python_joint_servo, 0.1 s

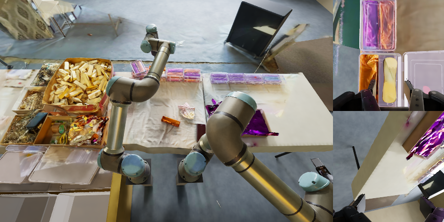R joints -42 -90 105 -101 -39 -65, -56 -745 313, 62 -48 -62, 78 50 39, 87. L joints 73 -41 41 -92 -97 -103, 815 30 185, -1 -12 -99, -100 5 0, 51. Camera -161 1 1050, 51 -3 -86, -3 -100 1
right.servo_j([-0.729, -1.575, 1.835, -1.764, -0.672, -1.143])
right.gripper.move(0.087)
left.servo_j([1.278, -0.718, 0.711, -1.602, -1.686, -1.804])
left.gripper.move(0.051)

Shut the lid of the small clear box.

left.servo_j([1.268, -0.786, 0.806, -1.624, -1.670, -1.815])
